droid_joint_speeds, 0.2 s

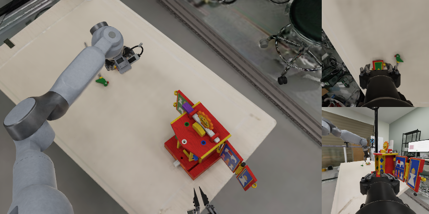R joints -60 63 -18 92 18 12 -20, 377 127 123, 47 88 -9, 88 -47 0, 16. L joints 30 -37 -8 -49 55 -26 57, 518 664 49, 25 20 -95, -95 22 -20, 68. Camera 106 -6 1335, 28 31 -91, 74 -67 0

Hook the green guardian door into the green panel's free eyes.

[0.00, 0.00, 0.00, 0.00, 0.00, 0.00, 0.00, 0.83, -0.13, -0.12, 0.09, 0.31, 0.16, -0.07, -0.20, 0.24]
